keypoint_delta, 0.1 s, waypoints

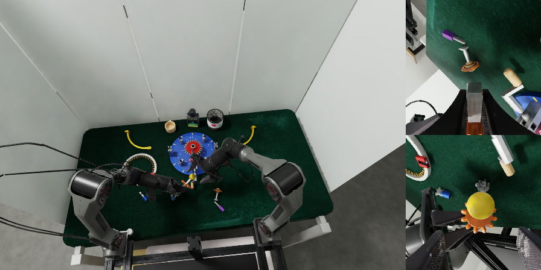R -43 898 359, -63 75 -19, 73 50 -47, 68. L -106 953 320, 82 56 -7, -41 67 62, 12. Camera 1051, -1 85 53, 100 1 0

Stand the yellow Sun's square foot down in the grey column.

R499502498503502491497495494 L501499500504493494495507507
